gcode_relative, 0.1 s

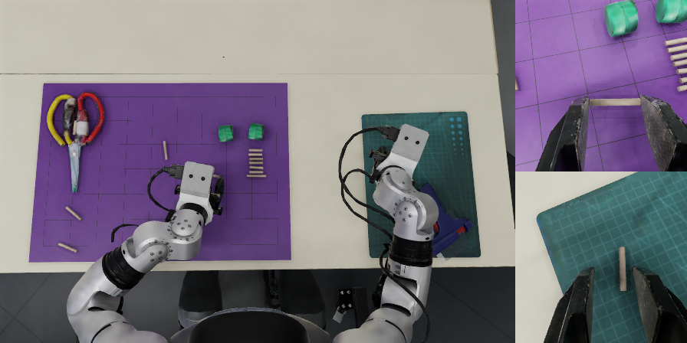R 336 -277 29, 59 -24 -77, -37 -93 0, 26. L 288 76 44, 69 -17 -70, -21 -98 2, 36. Camera 149 1 864, 18 -2 -98, -1 -100 2

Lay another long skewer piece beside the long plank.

T1 G91 G1 X-0.2 Y0.5 Z0.6 A0.0 B0.0 C0.0 S25.5
T2 G91 G1 X-1.9 Y-12.5 Z-0.8 A0.1 B-0.3 C2.2 S23.5
